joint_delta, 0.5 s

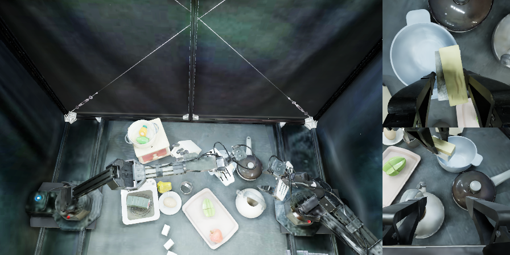R joints -57 -64 72 35 47 -46, 99 -297 137, 26 66 -70, 91 -42 -6, 59. L joints 11 48 -46 9 67 -21, 146 -146 99, 20 -33 -92, -87 -49 -2, 35. Camera -222 1 1247, 44 0 -90, 2 -100 2

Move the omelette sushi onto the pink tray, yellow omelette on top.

L470436599412442716465
